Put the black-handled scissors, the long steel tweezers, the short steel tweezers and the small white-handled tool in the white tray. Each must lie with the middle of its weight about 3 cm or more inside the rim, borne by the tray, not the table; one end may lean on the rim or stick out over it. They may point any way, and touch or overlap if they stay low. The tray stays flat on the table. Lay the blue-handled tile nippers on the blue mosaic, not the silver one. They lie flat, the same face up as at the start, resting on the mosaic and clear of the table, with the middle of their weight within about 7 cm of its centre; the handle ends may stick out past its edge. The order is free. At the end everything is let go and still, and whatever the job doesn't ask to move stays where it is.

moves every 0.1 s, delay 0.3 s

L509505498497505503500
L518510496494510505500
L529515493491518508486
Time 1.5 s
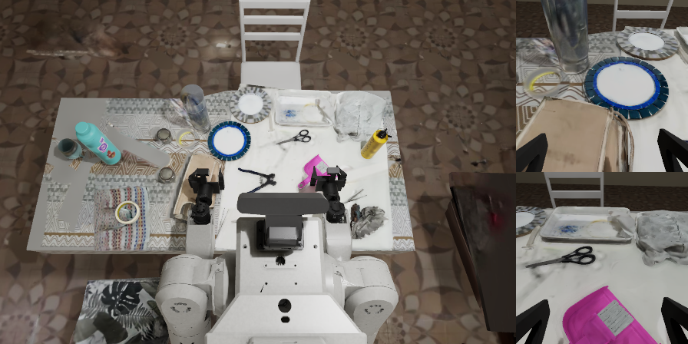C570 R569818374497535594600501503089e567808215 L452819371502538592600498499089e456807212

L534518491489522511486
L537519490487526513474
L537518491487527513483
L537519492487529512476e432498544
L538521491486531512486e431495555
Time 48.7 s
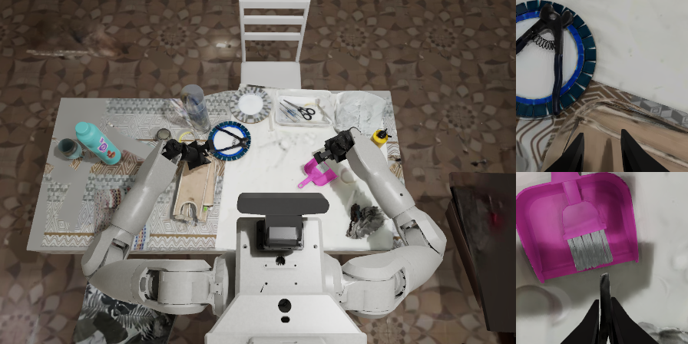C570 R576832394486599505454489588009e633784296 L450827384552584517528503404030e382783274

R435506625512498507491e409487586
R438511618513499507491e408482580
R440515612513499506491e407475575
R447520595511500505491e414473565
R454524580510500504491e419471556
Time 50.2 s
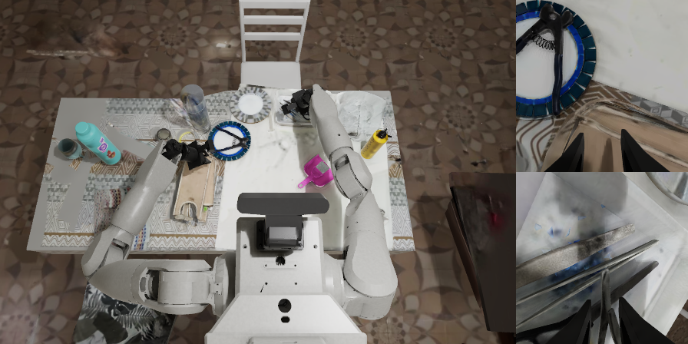C570 R543848462472592529457461582023e578775343 L450827384552584517528503404030e382783274

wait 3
R501484499
R504470496
R516465485
R523478485
R535484474499501499500
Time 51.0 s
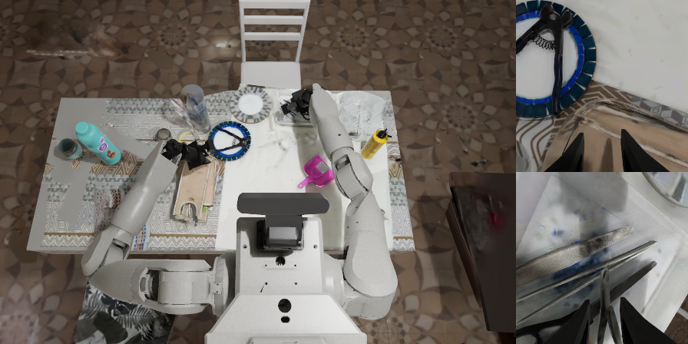C570 R542845461472592528456462582024e580775342 L450827384552584517528503404030e382783274

R525494477497501498500
R520489471
R522483465501500500500
R518479465
R527489470
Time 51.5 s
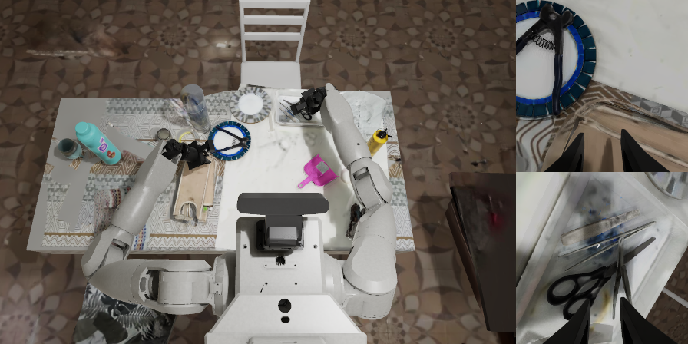C570 R552833452473592527457463582024e597780333 L450827384552584517528503404030e382783274

R519494480
R509493487
R500496494
R498499497
hold
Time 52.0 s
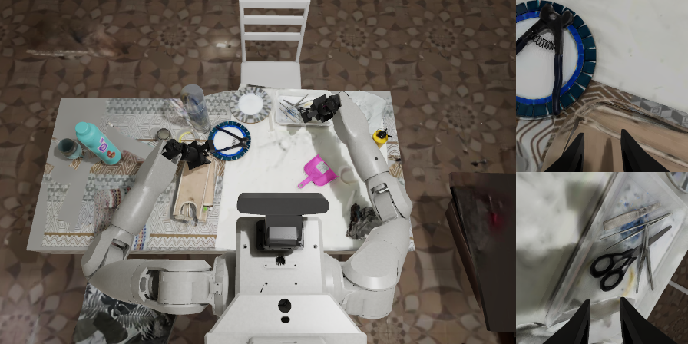C570 R562825440473592529456462581024e611783323 L450827384552584517528503404030e382783274

hold
hold
hold
hold
hold
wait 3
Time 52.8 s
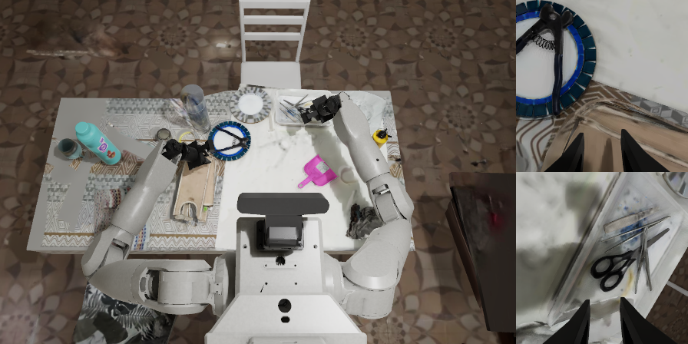C570 R561824439472592529456461581024e612783322 L450827384552584517528503404030e382783274

hold
hold
hold
hold
hold
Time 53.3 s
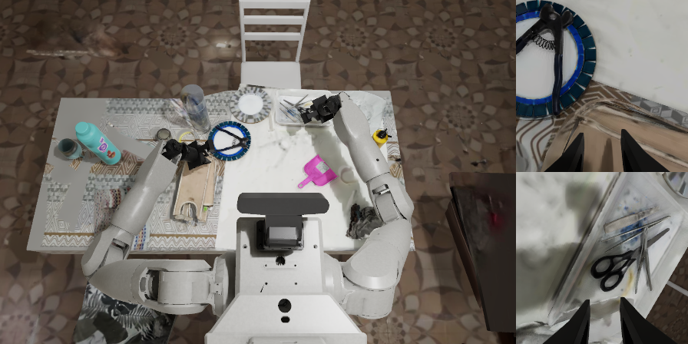C570 R561824439472592529456461581024e612783322 L450827384552584517528503404030e382783274

done
